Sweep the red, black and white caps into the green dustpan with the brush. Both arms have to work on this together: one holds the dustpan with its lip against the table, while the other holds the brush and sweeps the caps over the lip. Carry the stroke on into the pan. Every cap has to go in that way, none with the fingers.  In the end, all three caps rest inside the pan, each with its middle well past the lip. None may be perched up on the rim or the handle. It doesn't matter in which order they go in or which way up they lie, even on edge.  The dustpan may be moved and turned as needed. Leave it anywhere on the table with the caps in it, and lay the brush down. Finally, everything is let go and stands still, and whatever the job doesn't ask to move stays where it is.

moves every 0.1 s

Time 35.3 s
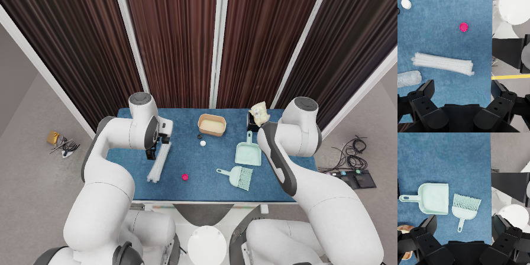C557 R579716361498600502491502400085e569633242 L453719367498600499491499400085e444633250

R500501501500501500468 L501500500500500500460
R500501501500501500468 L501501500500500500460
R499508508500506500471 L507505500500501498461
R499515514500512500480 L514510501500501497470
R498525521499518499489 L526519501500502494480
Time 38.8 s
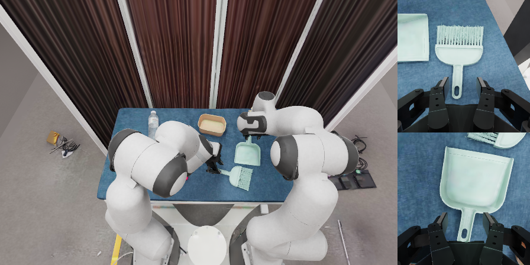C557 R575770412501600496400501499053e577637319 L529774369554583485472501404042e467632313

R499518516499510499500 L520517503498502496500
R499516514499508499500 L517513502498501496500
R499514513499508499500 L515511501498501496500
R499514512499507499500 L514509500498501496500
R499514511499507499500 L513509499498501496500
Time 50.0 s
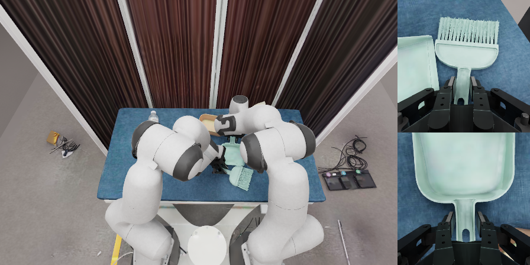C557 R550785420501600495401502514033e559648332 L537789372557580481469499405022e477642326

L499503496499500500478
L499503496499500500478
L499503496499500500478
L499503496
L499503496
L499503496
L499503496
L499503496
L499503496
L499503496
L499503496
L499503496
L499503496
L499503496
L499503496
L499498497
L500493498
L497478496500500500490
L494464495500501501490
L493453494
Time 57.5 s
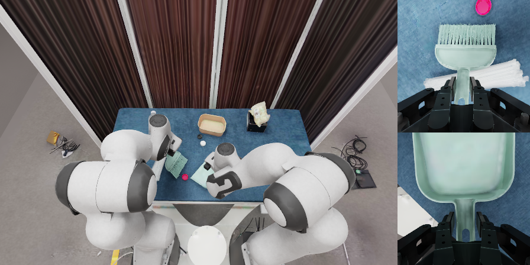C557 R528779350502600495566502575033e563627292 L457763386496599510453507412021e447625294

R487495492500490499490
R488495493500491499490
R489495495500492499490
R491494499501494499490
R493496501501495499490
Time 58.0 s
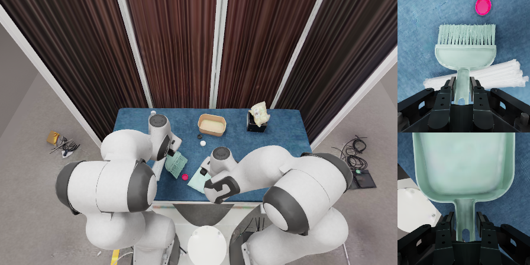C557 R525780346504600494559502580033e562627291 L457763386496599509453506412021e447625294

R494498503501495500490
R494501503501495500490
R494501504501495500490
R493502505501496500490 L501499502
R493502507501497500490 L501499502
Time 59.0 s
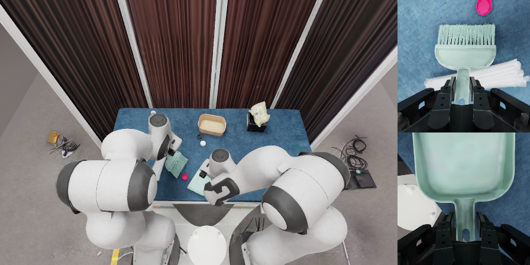C557 R525781344504600494556502583033e561627292 L457763387496599509453506412021e447625295

R494499509
R495499507
R497500505
R498500503
R500501501
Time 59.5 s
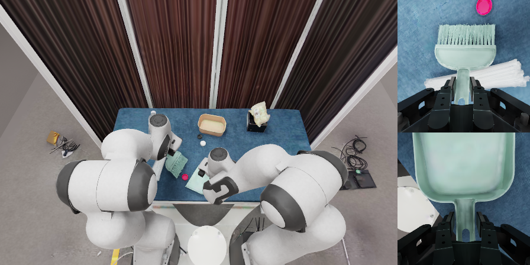C557 R523781346504600495555502584033e560627293 L457763387496599509453506412021e447625295

hold
hold
hold
hold
hold
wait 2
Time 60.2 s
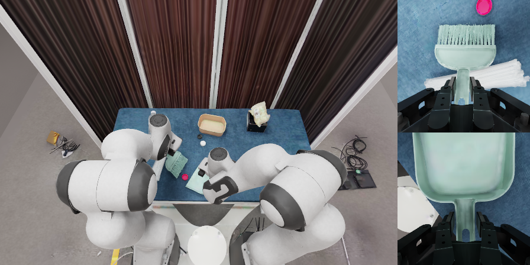C557 R523781347504600495555502584033e560627294 L457763387496599509453506412021e447625295

hold
hold
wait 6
L499504500498501498490
L499507500497503495490
L500510500496505492490
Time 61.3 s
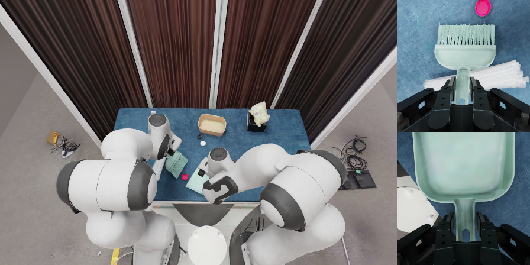C557 R523781346504600495555502583033e560627294 L457764386498600508453506412021e447625295

R500499499500500499490 L500512500495507490490
L502509500496506492490
R499499500499500498490 L504505500498504495490
R499499501 L506502499499503497490
R498498502499500498490 L508500497
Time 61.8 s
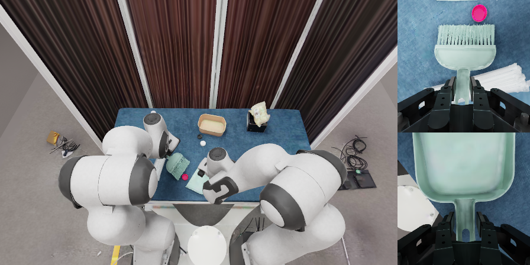C557 R523781346506600494555502584033e560627294 L458766386505600504449506414021e447626298

R498499502 L511500493500501498490
R499500501499500498490 L513500491500499498490
L511500491
L511500489
L510500489
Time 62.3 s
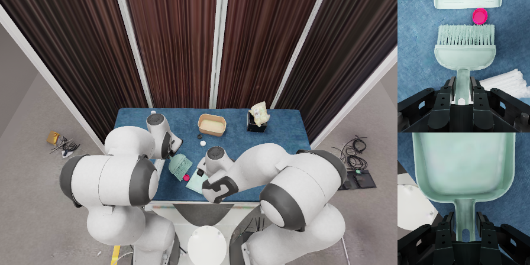C557 R523781347507600494555501584033e560627294 L462766384506600503448506415021e448626298

L510499488
L510498488
L510498488502498499490
R499502500 L510497488502498498490
R499502500 L508497489502498498490
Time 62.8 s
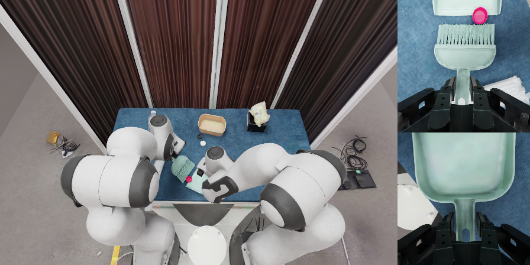C557 R523781346508599494555501583033e560627294 L465767382506600502449505414021e448626297

R499502500 L505497491503498498490
R499502500 L503497493503498499490
L502496494503498499490
L501496495503498499490
L501497496503498499490
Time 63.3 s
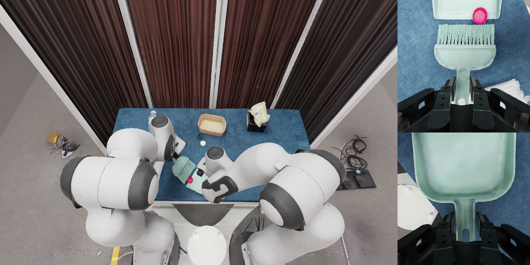C557 R523781346508599493555501583033e560628294 L466767381506600502449505414021e448626296

L500497497503499499490
L500498498
hold
hold
hold
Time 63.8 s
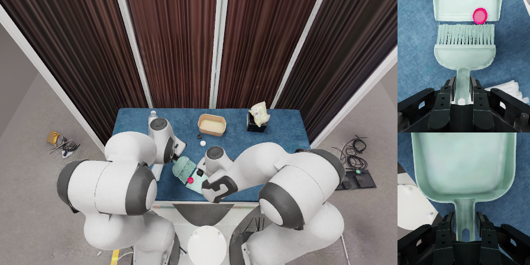C557 R523781346508599493555501583033e560628294 L466766380507600505450507414021e448625294

L499501502
L499501501
L499501501
L499501501
hold
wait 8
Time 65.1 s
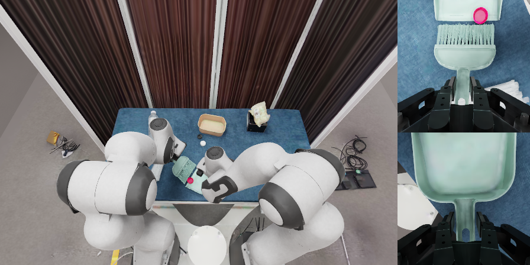C557 R523781346508599493555501584033e560628294 L466766380507600505450508414021e448625293

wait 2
L503501498
L506500496
L513499492
L518499488
L516499489
L517498487
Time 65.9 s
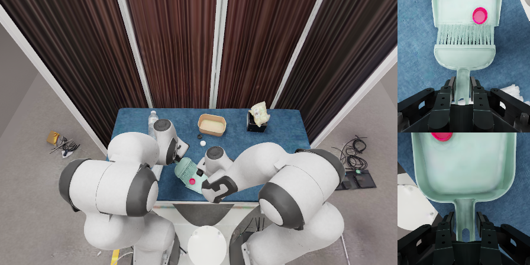C557 R523781347508599493555501583033e560628294 L470766379506600504448507415021e449625294

L517497487
L517496486
L516495486
L513495487
L511494488500498499490
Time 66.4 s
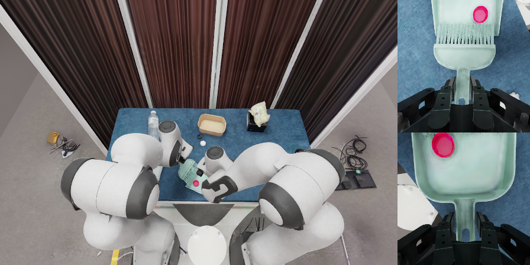C557 R523781347508599493555501583033e560628294 L474767377506600504448506415021e449625293

L510494488
L510494488
L510493487
L508493488
L506493489
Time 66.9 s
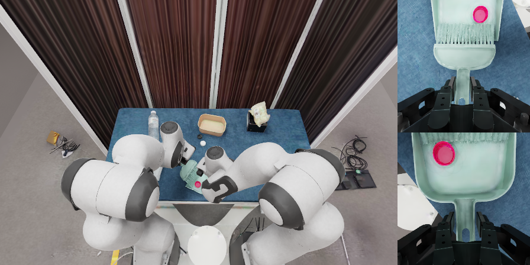C557 R523781347508599493555501583033e560628294 L476767375506600503448506415021e450625293

L505493491
L504494491
L503494492
L502495494
L500497497
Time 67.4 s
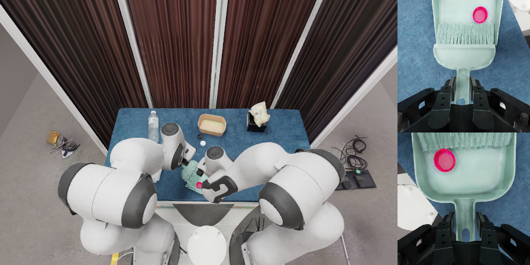C557 R523781347508599493555501583033e560628294 L478765373507600505449507414021e449625289

L499499498
hold
L499502500
L499502501
L499502501
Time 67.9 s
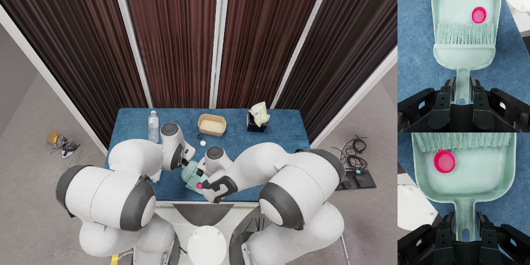C557 R523781347508599493555501583033e560628294 L478765373507600504450507414021e448625288

L500502502
L500502502
L500502502
L500502502
L500502502
L500502502
L500501502
L500501502
L500500503
L500500503
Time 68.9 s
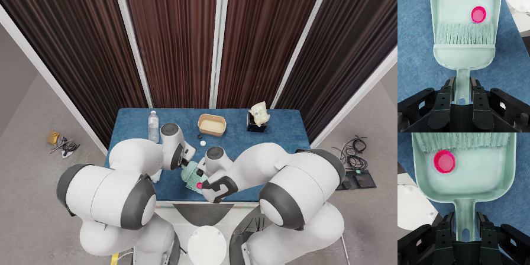C557 R523781346508599493555501583033e560628294 L478765372507600504450507414021e448625289

L500499502
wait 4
L498498500
L497497501
L489486507
L481475513
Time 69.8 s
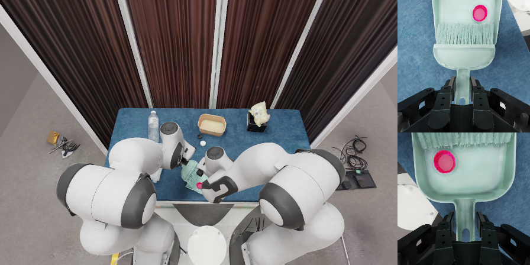C557 R523781346508599493555501583033e560628294 L477764374507600504450507414021e448625289

L479473513
R500498500 L480474523500499501490
R500495500 L482479531
R500495500 L488486525
R502488502 L491493531500499502490
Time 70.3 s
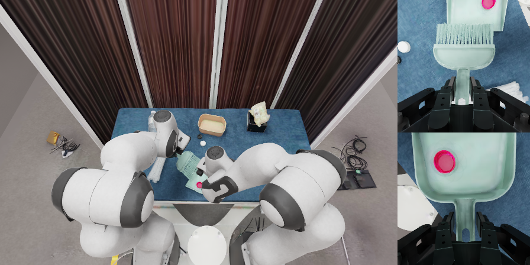C557 R523780347507600494555501583033e560627293 L471756384508600505451508413021e447625289

R504481504 L493499537499499503490
R505476505 L493502541499498503490
R511480517499499501490 L493503547498498503490
R516487528499498502490 L493504550498498502490
R519495534499498502490 L493504549498498502490
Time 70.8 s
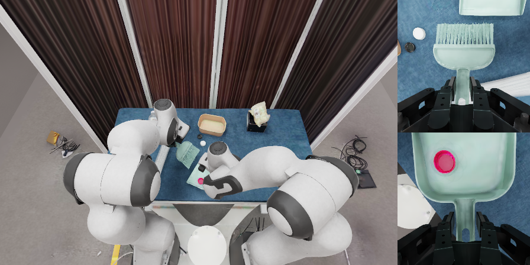C557 R525774352507600496553500585033e564626289 L470755398506600506453508412021e449626300

R522501539499498503490 L493504548498498502490
R522505543499497503490 L494503547498498502490
R521509547499497503490 L495502547
R514511538499498503490 L496502536
R514512540498498502490 L496502536499499501490
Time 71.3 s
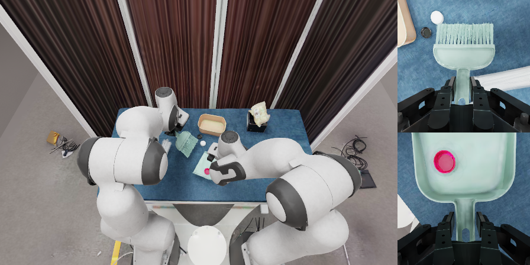C557 R534773364503600498550500587033e565627293 L469756414505600505454507411021e452630313

R515511542498497501490 L496502537499498501490
R517509548498497500490 L495501542
R514509540 L496500534
R516508540497498499490 L497503530
R518506541496497497490 L499505527499499501490
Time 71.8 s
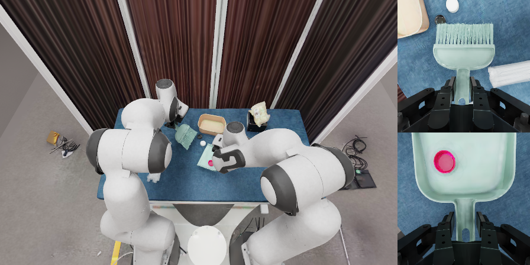C557 R540774377503600499547500588033e564629301 L467756426504600506456507411021e454633322

R521504545495497496490 L499506527
R518505538495497496490 L500504521
R520508540496497496490 L501513516
R521511542496496497490 L502521512
R518512534496497497490 L502520508
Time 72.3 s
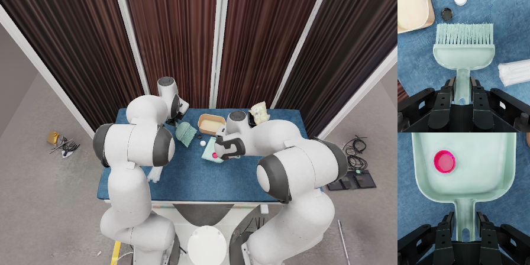C557 R545772389505600498545500590033e564631307 L467760432503600505456506411021e455637327

R514521526496498498490 L502517506
R509530518496499498490 L503513507
R505530512497499498490 L503510507
R503527510498499499490 L504511507
R503519510 L506507506
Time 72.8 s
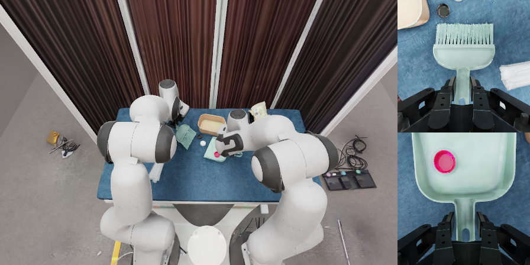C557 R548778393507600495544501590033e562634314 L467766432502600503455503411021e456639331

R503513509 L508503504
R502509509499499499490 L510500503502500498490
R502508509 L511498502503500498490
R502508509498499498490 L515499503503502498490
R502509508498499497490 L519499503503505498490
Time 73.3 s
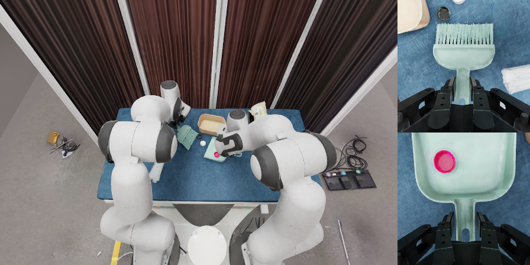C557 R548779394507600496543501590033e562635316 L469767432503600503454504411021e456640332

R502508507498500497490 L524499501502507499490
R502507504497501497490 L529499500502509499490
R501504502498502497490 L528499494502503499490
R500500501499502498490 L526498488502498499490
R500499500499502498490 L522498484502492500490
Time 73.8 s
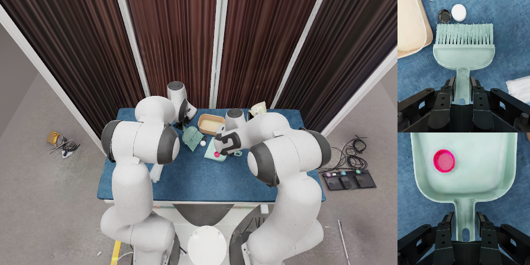C557 R549782396510599494542502591033e561637319 L478767430504600502448504415021e458640331

R499498499 L519498481502489500490
R499499498 L516497480503489500490
R498499499 L513495482503491500490
R498499498500500499490 L510494484503493500490
R498499499 L508493486503494500490
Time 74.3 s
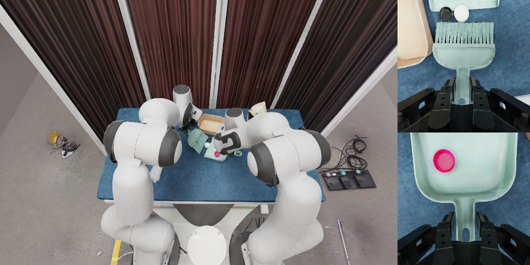C557 R549781396511599493543502590033e560637319 L484768426504600502456503410021e460639330

L507493488503494500490
L506493489503495500490
L507493490503496500490
L508493490503497500490
L506493492503497500490
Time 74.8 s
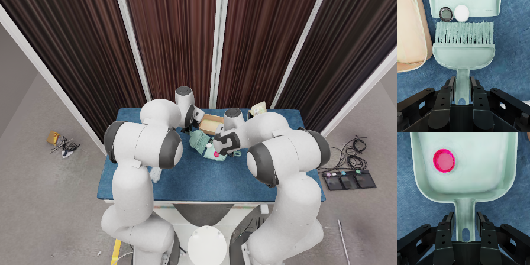C557 R548781396512599493543502590033e560637319 L487768423504600502459503409021e461638328

L504493493503497500490
L502493494503498500490
L500493494503498500490
L500493494503498500490
L500493494503498500490
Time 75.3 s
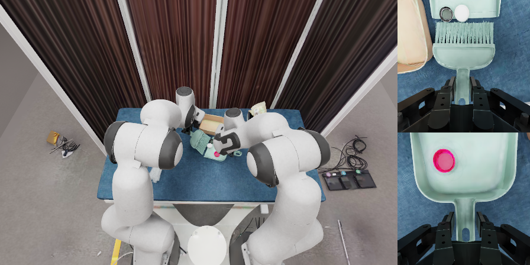C557 R548781396512599493543501590033e560637319 L487768423504600502459504409021e461638328

L501494494503498500490
L501495495
L501497497
hold
hold
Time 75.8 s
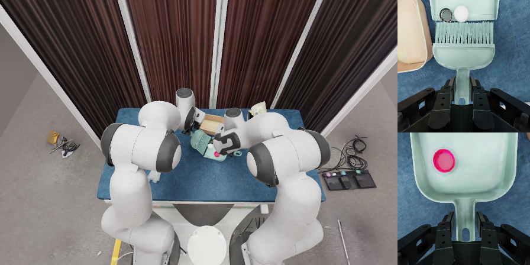C557 R548781396512599493543501590033e560637319 L488766421504600505461506408021e460636325

L500502502
L500502503
L500502503
L500502503
L500502503
L500502503
L500502503
L500502503
L500502503
L501502502
L501501502
L501501502
hold
